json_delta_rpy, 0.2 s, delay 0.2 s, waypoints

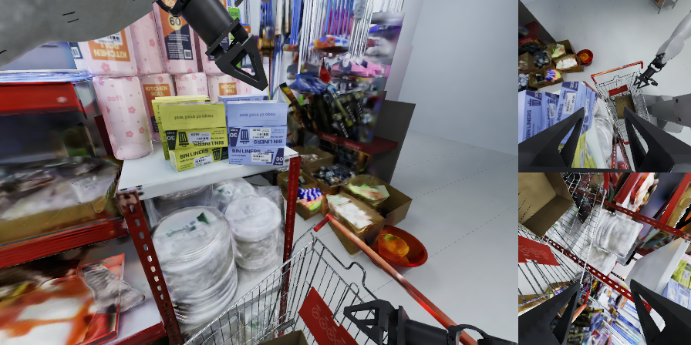R 396 -143 -247, 56 72 -42, -8 55 83, 78. L 559 61 203, 18 -65 -74, -98 -11 -14, 63. Base. Camera 148 61 223, 89 0 -45, -1 -100 0

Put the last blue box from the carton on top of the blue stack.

{"right": {"position": {"x": -0.8, "y": 0.2, "z": -0.9}}, "left": {"position": {"x": -25.1, "y": -2.9, "z": 11.5}, "rotation": {"roll": -1.5, "pitch": -2.1, "yaw": -0.7}, "grip": 0.72}}
